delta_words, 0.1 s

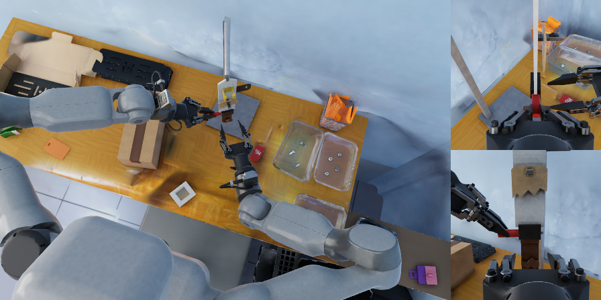R 17 1111 407, -25 21 95, 97 -1 25, 57. L -39 1080 430, 72 67 20, 26 1 -97, 13. Camera 1282, 0 96 28, 100 0 0

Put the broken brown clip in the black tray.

R left 6 down 5 away 20 cw 1 close 1 L right 0 close 13
